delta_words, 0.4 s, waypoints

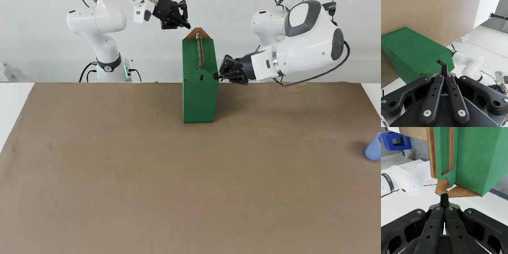R 0 552 857, 69 68 26, -70 71 -2, 1. L 97 563 603, -71 62 34, -66 -75 -3, 0. Camera 878, 2 81 58, 100 -2 0

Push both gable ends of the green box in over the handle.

R right 17 down 26 away 56 tipnear 10 cw 10 tipright 2 close 1 L left 35 down 29 away 11 tipnear 1 open 1
